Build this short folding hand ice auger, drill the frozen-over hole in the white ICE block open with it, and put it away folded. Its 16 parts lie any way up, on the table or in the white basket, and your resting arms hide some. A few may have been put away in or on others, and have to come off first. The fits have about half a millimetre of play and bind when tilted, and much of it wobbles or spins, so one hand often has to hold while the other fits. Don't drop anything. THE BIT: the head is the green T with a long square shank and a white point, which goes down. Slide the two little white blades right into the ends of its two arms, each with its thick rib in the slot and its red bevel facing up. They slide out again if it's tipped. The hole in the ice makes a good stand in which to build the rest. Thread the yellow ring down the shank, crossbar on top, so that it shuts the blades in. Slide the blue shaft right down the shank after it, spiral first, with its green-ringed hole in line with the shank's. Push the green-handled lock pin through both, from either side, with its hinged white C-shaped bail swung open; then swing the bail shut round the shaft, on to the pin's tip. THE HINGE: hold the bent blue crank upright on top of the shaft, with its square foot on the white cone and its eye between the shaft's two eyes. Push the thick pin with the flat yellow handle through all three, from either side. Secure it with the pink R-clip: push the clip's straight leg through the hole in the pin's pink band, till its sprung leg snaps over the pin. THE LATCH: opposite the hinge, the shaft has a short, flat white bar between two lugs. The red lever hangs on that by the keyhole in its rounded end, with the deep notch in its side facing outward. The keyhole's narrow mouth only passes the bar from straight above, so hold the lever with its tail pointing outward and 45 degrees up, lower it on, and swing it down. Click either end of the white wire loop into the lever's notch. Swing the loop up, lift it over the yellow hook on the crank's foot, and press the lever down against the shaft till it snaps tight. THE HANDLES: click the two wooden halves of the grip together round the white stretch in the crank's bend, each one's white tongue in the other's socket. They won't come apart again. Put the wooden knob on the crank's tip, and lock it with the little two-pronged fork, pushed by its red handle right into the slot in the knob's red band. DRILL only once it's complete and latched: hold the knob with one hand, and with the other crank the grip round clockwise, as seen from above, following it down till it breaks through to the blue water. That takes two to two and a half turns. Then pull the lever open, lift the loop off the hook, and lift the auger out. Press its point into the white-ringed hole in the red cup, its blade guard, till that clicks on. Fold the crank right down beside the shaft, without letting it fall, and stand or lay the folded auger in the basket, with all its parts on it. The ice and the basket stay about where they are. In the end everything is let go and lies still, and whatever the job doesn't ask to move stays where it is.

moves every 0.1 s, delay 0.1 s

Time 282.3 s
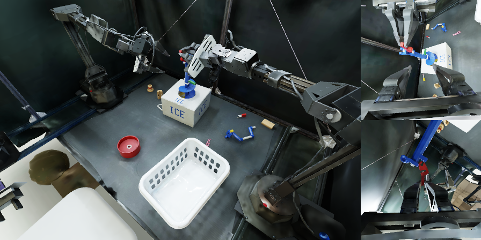C547 R502582410437527573446553434007 L488595411585551515471569433061

R499502500
R499504500
R499504500
R498504500
R499504500
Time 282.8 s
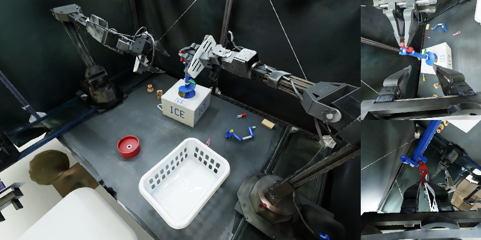C547 R502582410437526573446553434007 L488595411585551515471569433061

R499506500
R499505500
R499504500
R498504500
R498505500
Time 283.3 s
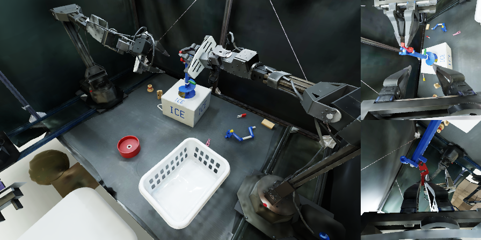C547 R502582410437526573446553435007 L488595411585551515471569433061

R498504500
R498505500
R499504500
R499504501
R499504501
R499503500
R499502500
R499502500
R499502500
R500502500
R500502500
R500502500
R500498500
R500495500
R500495500
R500495500
R500495500
R500495500
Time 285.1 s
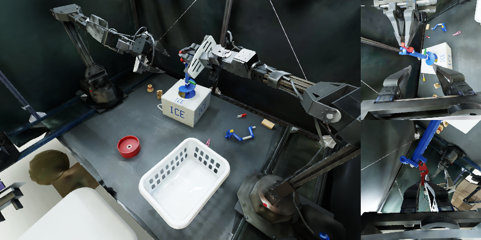C547 R502582410437527573447553434007 L488595411585551515471569433061

R500495501
R500495501
R500495501
R500496501
R500496501
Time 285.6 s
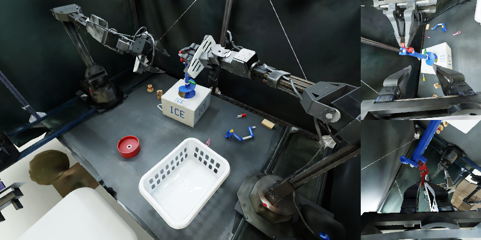C547 R502582410437527573447553434007 L488595411585551515471569433061

R500496500
R500497500
R500498500
R500498500
R500498500
R500498500
R500498500
R500498500
R500498500
R500498500
R500498500
R500498500
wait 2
R500499499
R499500499
hold
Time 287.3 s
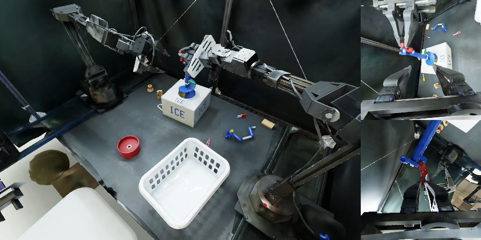C547 R502582410437527573446553434007 L488595411585551515471569433061

R499500499
hold
R499502498
R500502499
R500504499
R500505499
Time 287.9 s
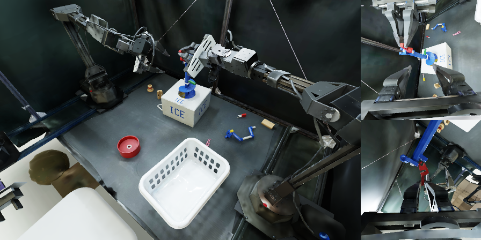C547 R502582410437526573446553434007 L488595411585551515471569433061

R500506499
R500506499
R500507499
R500507498
R500507498
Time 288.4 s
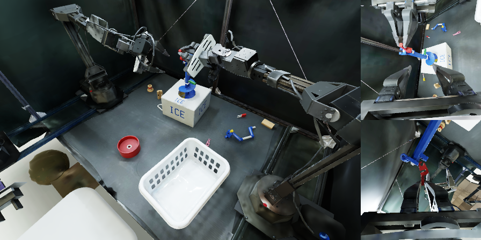C547 R502581410437525573446553435007 L488595411585551515471569433061

R501507499
R500504499
R500502500
hold
hold
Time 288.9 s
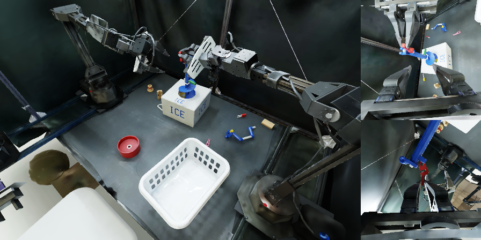C547 R502583410437527573446553434007 L488595411585551515471569433061

R500501500
R500501499
R500502499
hold
hold
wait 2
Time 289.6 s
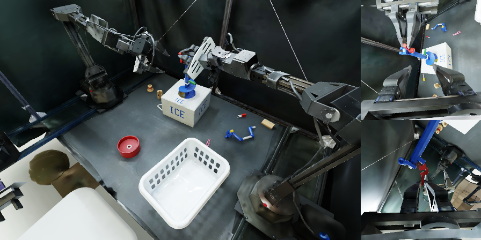C547 R502584409437527573447553434007 L488595411585551515471569433061

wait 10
R500500500
R500502500
R500503500
R500504500
R500505500
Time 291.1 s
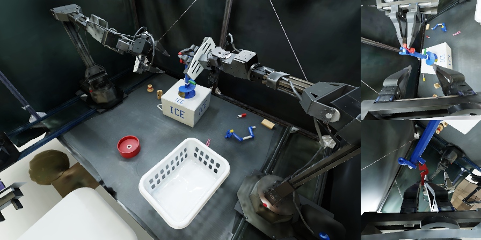C547 R502584409437526573447553434007 L488595411585551515471569433061

R500507500
R500507500
R500508500
R500507500
R500505501
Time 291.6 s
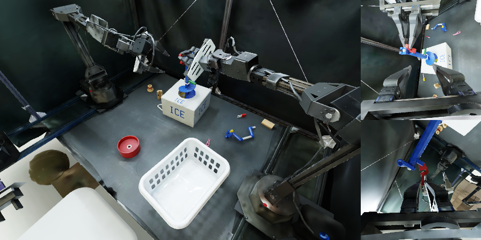C547 R502585409437526573447553434007 L488595411585551515471569433061

R499504501
R500504501
R500504501
R500504501
R500504501
R500504500
R500504500
R500503500
R500503500
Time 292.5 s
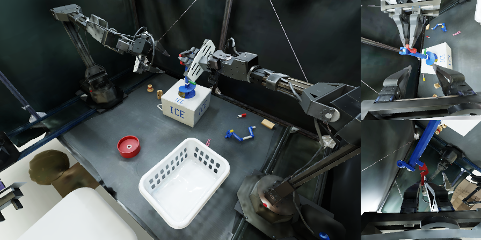C547 R502586409437526573446553434007 L488595411585551515471569433061

R500503500
R500502500
R500502500
R500500500
hold
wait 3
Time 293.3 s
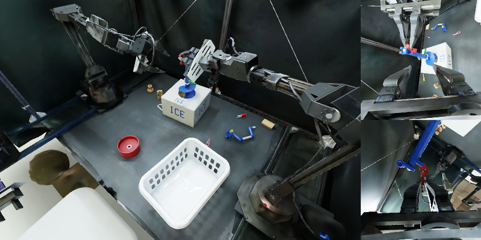C547 R502586409437526573447553434007 L488595411585551515471569433061

R500499501
R499498500
R498498500502501498493
R498499500504501496493
R497501499506501493493
R496502498508502491493
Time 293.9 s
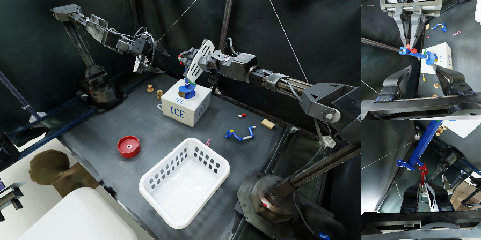C547 R501586409438527574448557436007 L488595411585551515471569433061

R496503498511502489493
R496504497514502488493
R497505497516502488493
R497506497517501488493
R497506497519499487493
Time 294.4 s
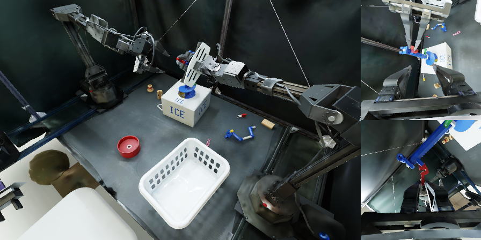C547 R500588407445523581457575450007 L488595411585551515471569433061

R498507497520498486493
R498507497519498486493
R498507497518498487493
R499507498517498487493
R500507498517498487493
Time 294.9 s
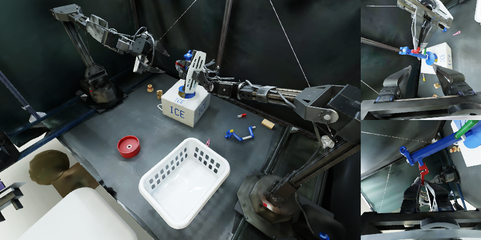C547 R499591406447510584475593473007 L488595411585551515471569433061

R500507499517499488493
R500506499518500488493
R500507500517500487493
R500507500517500488493
R501503501511500492493
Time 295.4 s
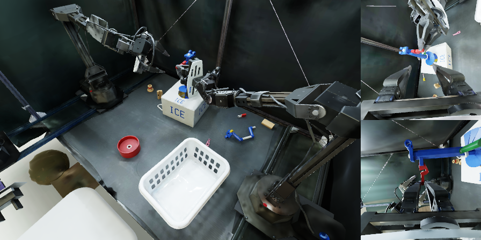C547 R499595406447499584495600498007 L488595411585551515471569433061

R501503501511500493493
R501503502513501491493
R502502502511501493493
R503503503511501492493
R503503503513501491493
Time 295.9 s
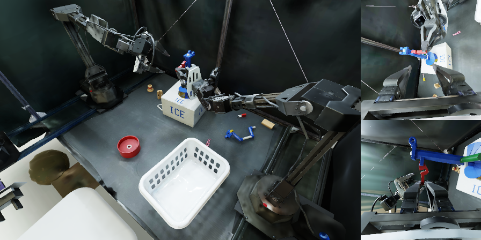C547 R498598405446491583508598515007 L488595411585551515471569433061

R503501503511501493493
R502499502506501497493
R502498502
R502497501
R502497501
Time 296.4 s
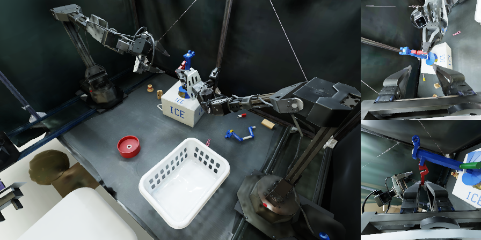C547 R498599406445487583515596525007 L488595411585551515471569433061

R502497502
R502497502
R502497501
R501498501
R501497501
R501498501
R500498500
R500498500
R500498500
R500498500
R500498500
R500498500
R500498500
hold
R500499500500500500516
R500499500500500500516
R500498500500500500512
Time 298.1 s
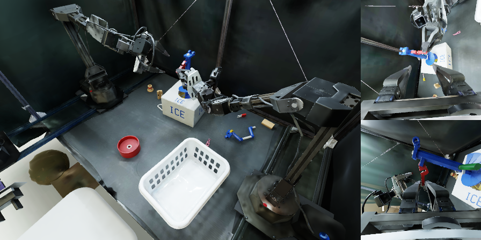C547 R499599406446487583515595525015 L488595411585551515471569433061

R498498499
R498498499
R499498499
R499498499
R499498499
hold
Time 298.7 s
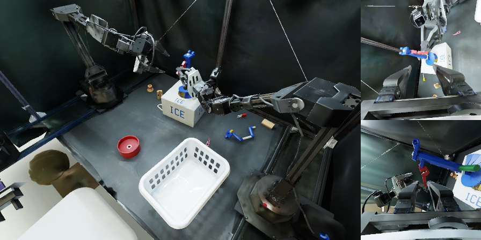C547 R499599406446487583516595525022 L488595411585551515471569433061

hold
hold
R504502492 L499503508500500499473
R510503484 L498506515499500499473
R513499481500500499506 L497512527499499498484
R513498481499501497506 L497517537499497497500
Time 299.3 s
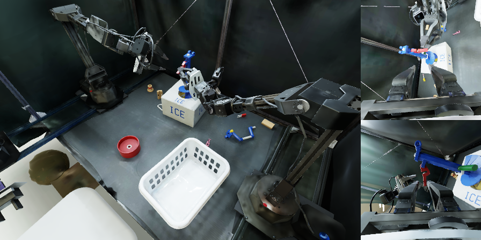C547 R502598404446486583515595526023 L488596413585550514470569434035

R510498486499501497500 L498516533498497498500
R511503492497502493500 L498518532498498498500
R514506496497503489500 L498522533498498498500
R517507499496503487500 L498525537497497498500
R519512502496504486500 L500527536496497499500
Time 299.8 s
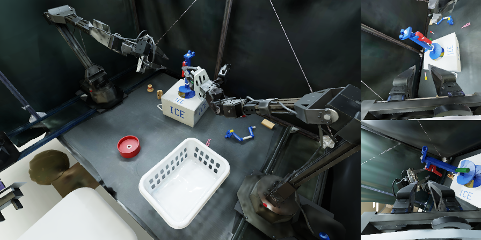C547 R506594399447490584525593526027 L487603427587547515475568431034

R519515504495504485500 L501528535496498500500
R518518504495504485500 L501529534496498500500
R518519504495503486500 L501530534494498500500
R518520504495503486500 L502532533493498501500
R518521504495502485500 L502533532493499502500
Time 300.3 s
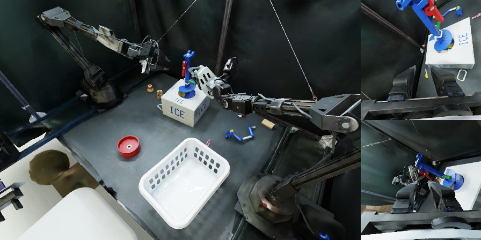C547 R513597401451505587545587521027 L488614441587546514478564426034

R517522503495502485500 L502536531491499504500
R517522503494502485500 L501537531490499505500
R517522503494501485500 L500537531488498505500
R519522503494501486500 L498537530487498506500
R519521503494501485500 L496536529485498506500
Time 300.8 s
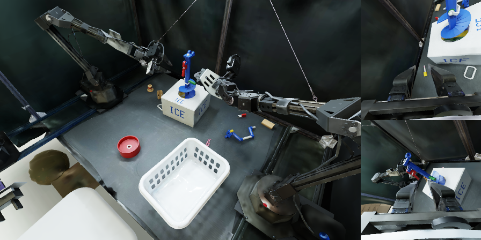C547 R520604402455521587565575515027 L489627455586551508477552418034

R518519502495500486500 L495534527486499506500
R518519501494499485500 L492534526484499506500
R521520501494499483500 L490534526482498506500
R517517501495499487500 L492525521485498504500
R518517500494499487500 L492524521484497504500
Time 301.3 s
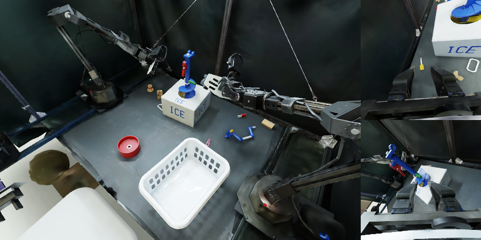C547 R528612402461537584581558512027 L486642467581559497474531408034

R522521499493498484500 L491526520481497504500
R526524497491496482500 L494533519480496504500
R526524495490495481500 L499537516481496504500
R517516497493497489500 L502526508487497502500
R518516496493497490500 L512521501493498501500
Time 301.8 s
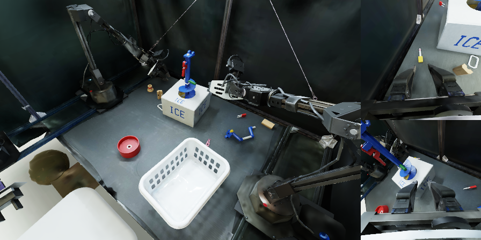C547 R538621400468555577593535513027 L484655473577562484476504403034

R521519493491496487500 L520522498497498501500
R525522490489494485500 L516516497
R527522488488492485500 L508507497
R526522486488491486500 L503501501
R525522484487491487500
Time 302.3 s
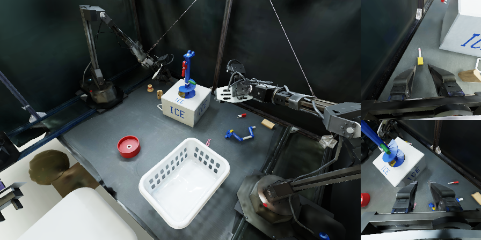C547 R546628396474570566596517520027 L489662472576563482476500403034

R524522482487491488500 L501500502
R524521481486490488500
R524522479485489489500
R524522478485488490500
R522521476484488492500
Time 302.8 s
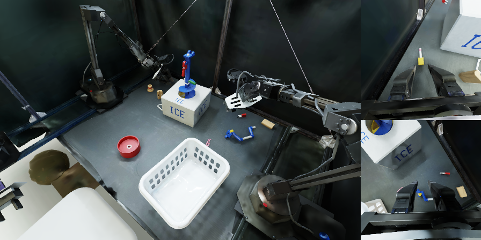C547 R558637386480587546592501539027 L489662473576562482477500403034

R521520475484487494500
R519521473483487495500
R518521472483487497500
R514521474485488498500
R510520478487490500500
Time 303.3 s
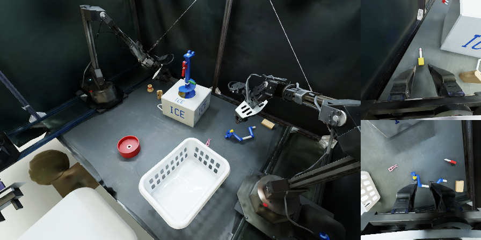C547 R567645375482596521580502560027 L489662473576562482478500403034

R507519480489492501500
R504515486492496501500
R501516489493500501500
R498518491494500501500
R498519491495500501500
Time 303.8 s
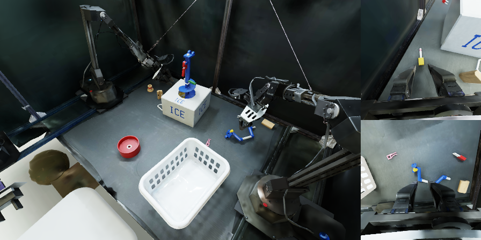C547 R570649371481598511573507568027 L489662473576562482478500403034

R498518491496501501500
R497517492496501501500
R497516492495501501500
R496517491495500501500
R496515491495500501500
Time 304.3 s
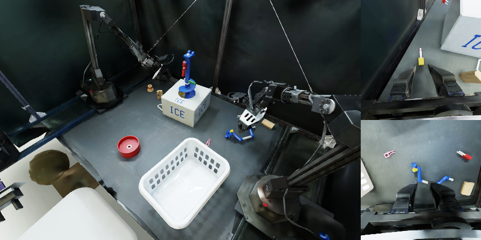C547 R570653370481598510572507569027 L489662473576562482478500403034

R497512492496500501500
R497510492496501501500
R497509492496501501500
R497508492496501501500
R497508492496501501500
R497508492496501501500
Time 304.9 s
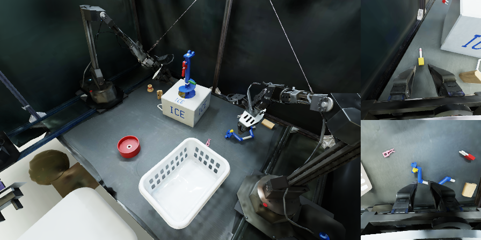C547 R569655369481598509572508569027 L489662473576562482478500403034

R498506494497501501500
R499503496
R499502498
hold
hold
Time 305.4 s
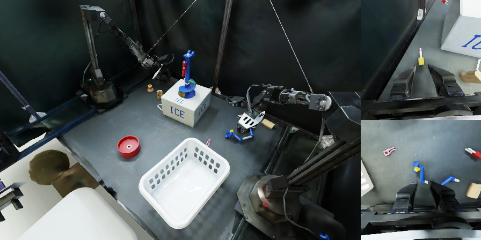C547 R569656368480598506572510569027 L489662473576562482478500403034

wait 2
L504505499
L507509499499501499500
L509511498
L507506498
L507504497
L507504496
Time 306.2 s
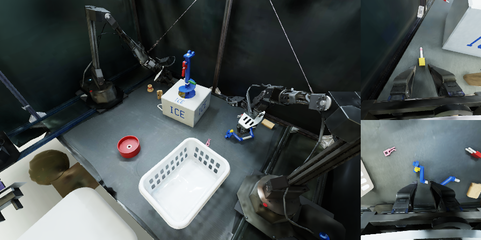C547 R569656368480598506572511569027 L491665473576562482478499403034

L507504497
L507504497
L507504498
L507504496
L504503497
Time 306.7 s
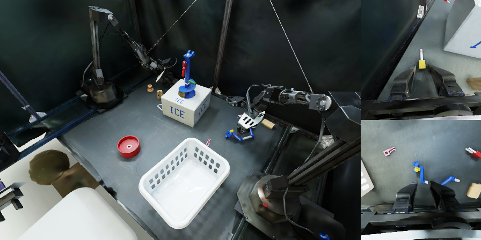C547 R569656368480598506572511569027 L494667473577561482478499403034

L502503497
L500503497
L500503497
L500503497
L500503497
L500503497
L499502497
L499502497
L499501497
L499501498
L499501498499501501466
L500500498499501501466
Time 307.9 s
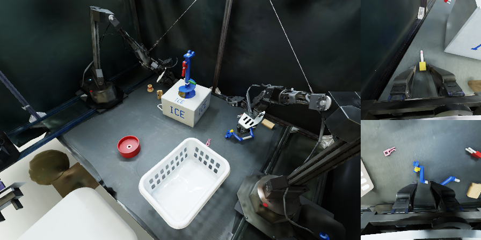C547 R569656368480598506572511569027 L495667472577561481477499403027

L499501500500500501480
L499501501500499500483
L499501502500499500483
L498501501500500500483
hold
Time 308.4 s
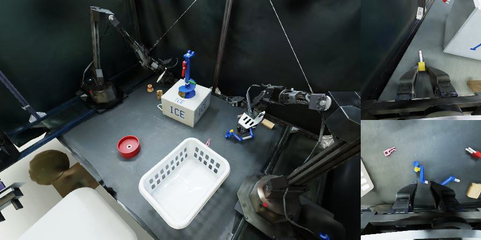C547 R569656368480598506572511569027 L495667472577561481476499403017

hold
hold
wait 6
R498505501
R495511501500499500500
R494513501
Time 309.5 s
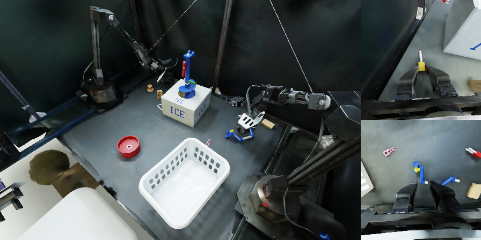C547 R568657368480598506572510569027 L495667472577561480476499403017

R495509501
R498507501
R498508500
R498509500
R498509500
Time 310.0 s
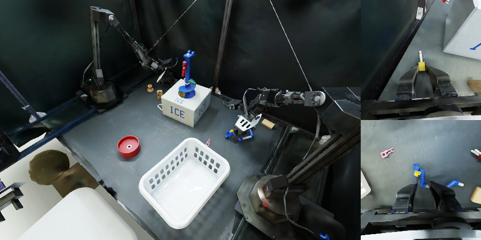C547 R567661368480598506572511569027 L495667472577561480476499403017

R498509499
R498506500
R499504499
R499502500
hold
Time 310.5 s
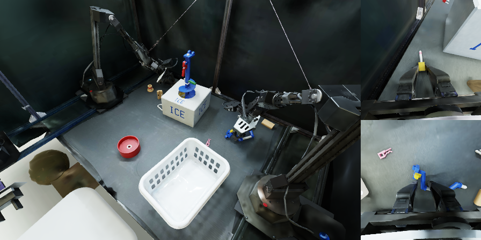C547 R566664369480598506572511569027 L495667472577561480476499403017

hold
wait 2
R500500499499499501472
R500500499499499501472
R500500500500499500486
R501500501500500500488
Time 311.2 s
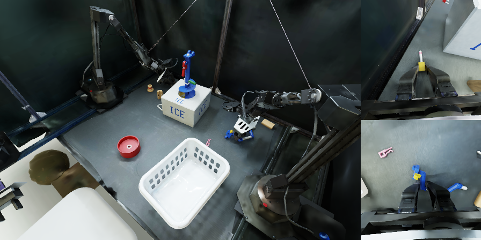C547 R566664368480598505571511570012 L495667472577561480476499403017

R501500501500500500488
R501500501500500500488
R500490501 L501491500
R500481500 L500483500
R501470499504499499490 L494476497502499500490
R502463499508497497490 L490470495504498498490
R503460500511493493490 L482465498509494496490
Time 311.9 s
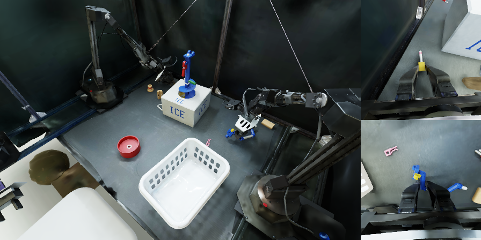C547 R566658367480598505570511571012 L492664471576563482477499403017

R503459500512489490490 L475464501513491495490
R503460506511486487490 L478464510516488494490
R505460512510485485490 L483467516516487495490
R505460520510486483490 L487469522515486497490
R505459525510487483490 L489470527514485498490
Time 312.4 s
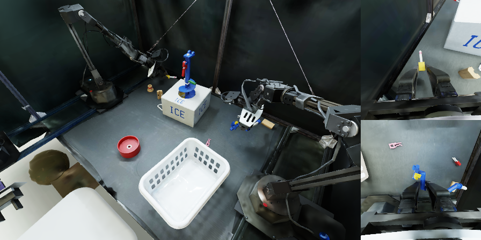C547 R568643367495599516556490582012 L481651477579561508493521403017

R504457529511488482490 L490470530513484500490
R504455531511489482490 L490470531512483502490
R501456532511491483490 L492472526508485504490
R499459532510493484490 L495472522503486504490
R498465527509495487490 L499474516502490504490
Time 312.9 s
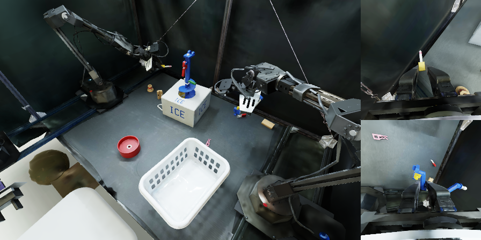C547 R570627378517594529535467588012 L473642490569563537513540409017

R497464527509495488490 L502475509500494504490
R496462528510496488490 L505475502497496505490
R494462528510496488490 L506476498495496504490
R492461528511496488490 L511475491492499503490
R490459528511497488490 L514475485491503503490
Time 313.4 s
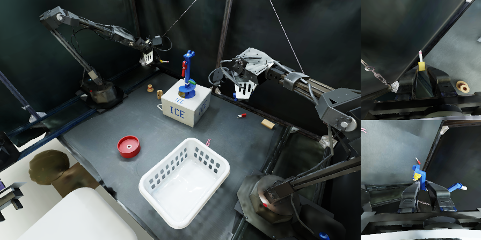C547 R569614389532586540520452586012 L470636494555572542517539410017

R489458528512497488490 L516475481490505502490
R492469520509498493490 L514479486493503499490
R491469519509499493490 L516478484493505498490
R490464521511499492490 L517476479492508498490
R485458524513499490490 L519474475491510499490
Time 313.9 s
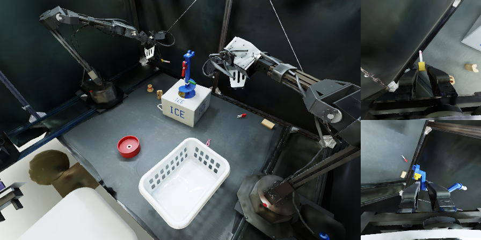C547 R565602398542575551509441580012 L473632488552581528509528404017

R488467518510499494490 L517478481493507498490
R487467516510499494490 L517478480494508497490
R485463518512500493490 L518476478493510496490
R481458520514500491490 L520474474492511496490
R485467514511499494490 L517479481494508497490
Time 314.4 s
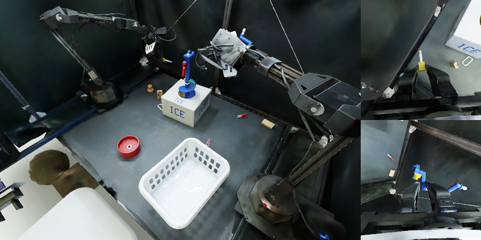C547 R559591406550563560499431573012 L476626479554583512497516401017

R484466513511500495490 L517478480495509496490
R482462514513501494490 L518476478494511495490
R477458516515501493490 L519473474493512495490
R482466510512500495490 L515479481495508496490
R480467509512500496490 L515477480495509495490
